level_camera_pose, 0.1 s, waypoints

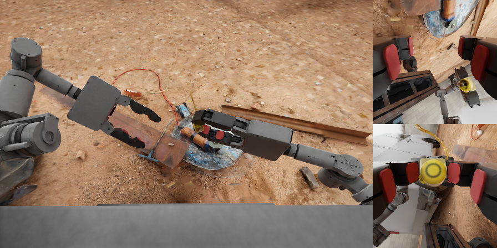R 37 508 378, -91 11 41, 19 97 15, 32. L -158 624 422, 77 62 -11, 53 -54 66, 106. Base. Camera 951, 0 80 59, 100 0 0
R509627345409511541519597515032 L461656356577562489553446566106 B500500500

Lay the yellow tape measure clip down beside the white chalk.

R509627345409511540518597515023 L455664357573568491556449565105
